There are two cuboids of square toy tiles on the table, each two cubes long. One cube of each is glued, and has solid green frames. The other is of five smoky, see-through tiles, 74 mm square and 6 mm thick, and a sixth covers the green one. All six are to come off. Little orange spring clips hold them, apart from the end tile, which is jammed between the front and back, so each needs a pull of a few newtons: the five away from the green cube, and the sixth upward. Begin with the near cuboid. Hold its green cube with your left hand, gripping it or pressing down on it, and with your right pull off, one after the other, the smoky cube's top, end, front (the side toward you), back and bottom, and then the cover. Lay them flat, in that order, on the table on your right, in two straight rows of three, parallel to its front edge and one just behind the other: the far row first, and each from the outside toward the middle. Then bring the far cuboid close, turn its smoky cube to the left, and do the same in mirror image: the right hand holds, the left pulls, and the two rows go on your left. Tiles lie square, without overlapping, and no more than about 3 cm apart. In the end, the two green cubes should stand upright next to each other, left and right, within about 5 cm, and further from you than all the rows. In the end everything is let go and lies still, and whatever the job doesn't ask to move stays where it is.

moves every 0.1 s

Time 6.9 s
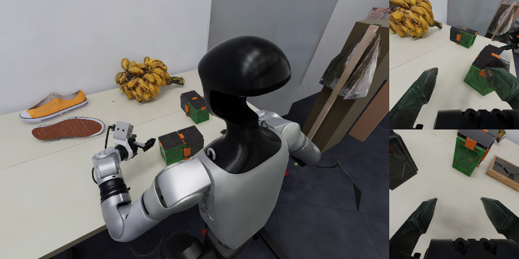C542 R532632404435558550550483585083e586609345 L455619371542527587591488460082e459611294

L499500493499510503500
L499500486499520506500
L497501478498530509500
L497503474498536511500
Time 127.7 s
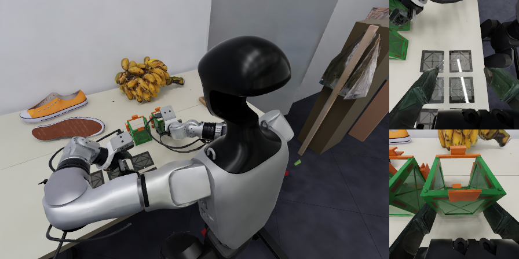C542 R467634408457547577587499549073e532610366 L452623342557576532550499413080e447576287

R491495499503499504490
R491499498503499504490
R492502496502499503490
R493501496502498502490
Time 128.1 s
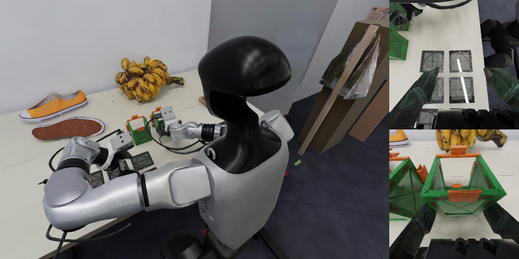C542 R467635409458544579588500547073e531610366 L452623342557576532549499413080e447576287

R494499495
R495499494501497501514
R496499494500498501510
R495498494500498501507
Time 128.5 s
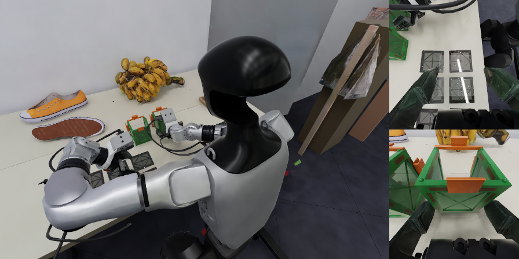C542 R467638409458546579588498547081e532611365 L452623342557576532549499413080e447576287

R492491496502498503500
R495487488502498503500
R499482481502498504500
R502478473501497504500
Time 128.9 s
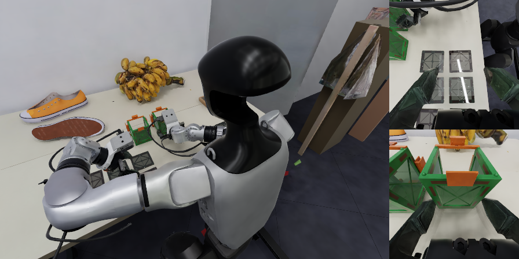C542 R469636406459546579588498547081e534612365 L452623342557576532549499413080e447576287

R503475470501497504500
R505473466501497504500
R506473464502497504500e507511488
R502479474501497504500e503509490
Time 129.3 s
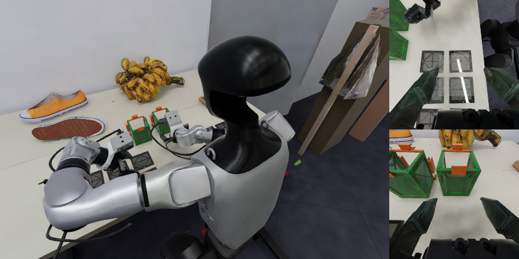C542 R474632396458546578587497548081e538615363 L452623342557576532549499413080e447576287

R497483488502498505500
R494486496502499505500
R494489497502499504500
R494490496501499504500
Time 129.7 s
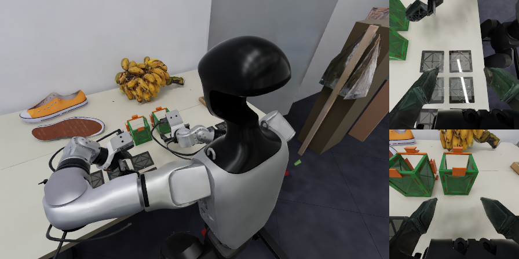C542 R474630395458545578587497549081e538616362 L452623342557576532549499413080e447576287

R494491496501499504500
R495492497501499504500
R496494498501499503500
R497496498
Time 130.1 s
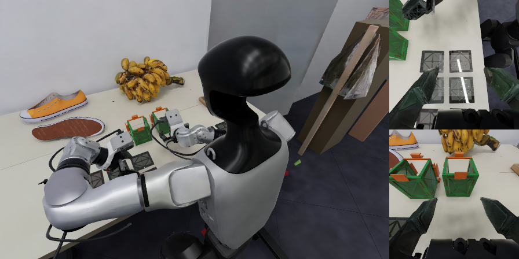C542 R473628395456543579587500549081e538616362 L452623342557576532549499413080e447576287

R498498499
hold
hold
hold
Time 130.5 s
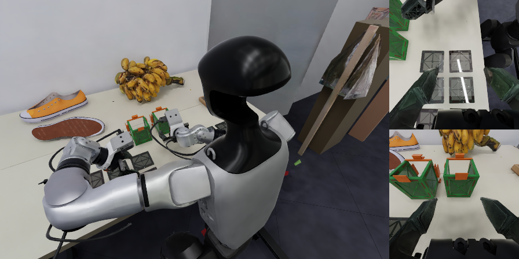C542 R473628395456543579587500549081e537616362 L452623342557576532549499413080e447576287

hold
hold
hold
hold
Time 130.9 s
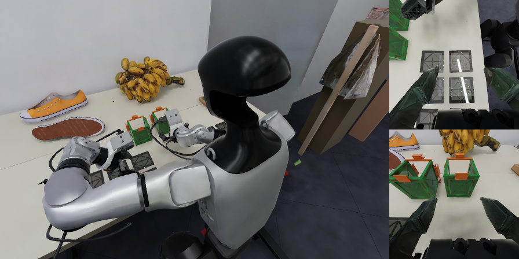C542 R473628395455543579587500549081e537616362 L452623342557576532549499413080e447576287

hold
hold
hold
hold
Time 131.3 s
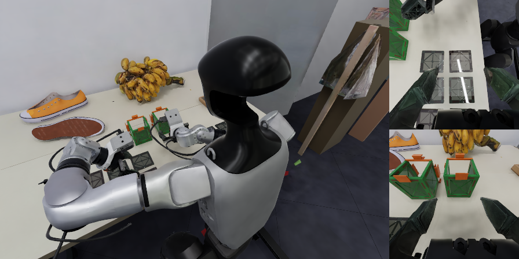C542 R473628395455543579587500549081e537616362 L452623342557576532549499413080e447576287

done
